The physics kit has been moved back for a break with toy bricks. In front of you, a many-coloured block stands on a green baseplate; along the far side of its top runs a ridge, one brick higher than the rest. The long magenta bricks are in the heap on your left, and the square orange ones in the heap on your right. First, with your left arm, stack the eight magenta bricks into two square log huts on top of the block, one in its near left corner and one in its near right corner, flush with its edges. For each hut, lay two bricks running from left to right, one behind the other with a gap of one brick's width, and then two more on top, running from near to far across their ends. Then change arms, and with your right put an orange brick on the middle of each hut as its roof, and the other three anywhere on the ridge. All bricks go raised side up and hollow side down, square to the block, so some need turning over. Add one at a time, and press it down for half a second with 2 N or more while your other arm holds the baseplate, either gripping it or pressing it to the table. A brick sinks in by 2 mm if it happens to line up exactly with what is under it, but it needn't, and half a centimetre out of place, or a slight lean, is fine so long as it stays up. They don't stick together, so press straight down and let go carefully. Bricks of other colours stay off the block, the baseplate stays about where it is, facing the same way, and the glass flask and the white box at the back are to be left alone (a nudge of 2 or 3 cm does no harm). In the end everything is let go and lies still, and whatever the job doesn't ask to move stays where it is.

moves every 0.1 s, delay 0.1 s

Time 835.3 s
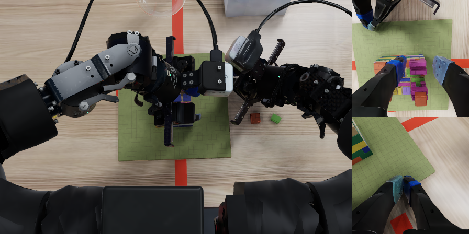C572 R512709337432562539550500587000e560637281 L503691315544590499499500400033e435634286

R498485502 L500476502500490491500
R498478502 L484479511501488489467
R499476500 L471483518501489489466
R502478494498509496526 L458496528501487490480
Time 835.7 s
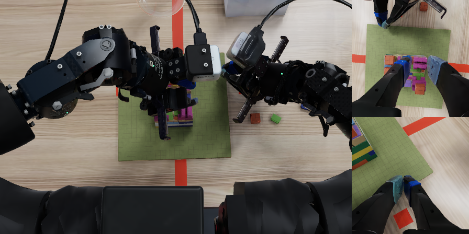C572 R513704336433563539550501587000e565635278 L499682318554584507512500401010e429632282

R506481490494519491526 L456506530501487490500
R503485483491521491519 L455522528501487491500
R503488483491521492500 L457528527502486491500e492495495
R505492482490522493500 L465540519502486491500e502503499
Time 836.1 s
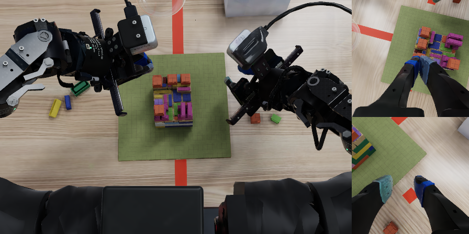C572 R518699332454575547571499571025e571632271 L483684330565573520529501404000e422630277

R507495481489523493500 L470549516503487493500
R507498482488523494500 L485549506502488492500
R507499482487523495500 L495544499502488492500
R506500483487523497500 L499530496500493495500
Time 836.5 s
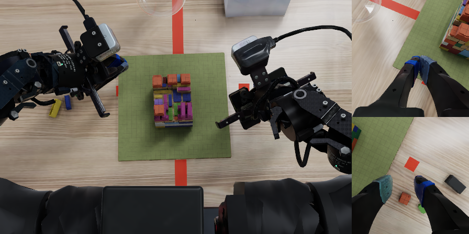C572 R524699324480588544590498543025e572633268 L474700336568563537547502412000e425633277

R506500483487523498500 L499519495
R507501483486523499500 L500507499
R507501483486523500500e488511493 L502503499
R503504491492513500500e486513489 L503501499
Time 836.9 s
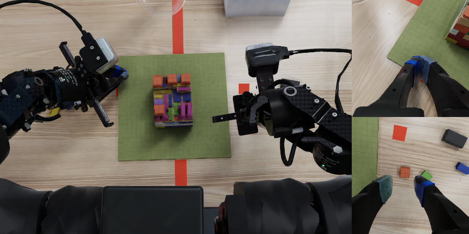C572 R529700316497596528599499512025e569635267 L473707336568561541551500414000e430637277

R497508498498504501500 L503501498
R497506501 L503501498
R499502502 L503501498
R498499504 L502500499
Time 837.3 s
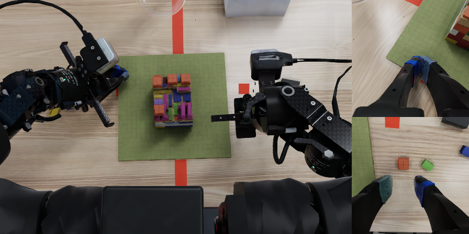C572 R529702314499597523600500505025e566638264 L473707335568561540551500414000e430637277

R498499503
R498499503
R498499503
R498499503
R499499502
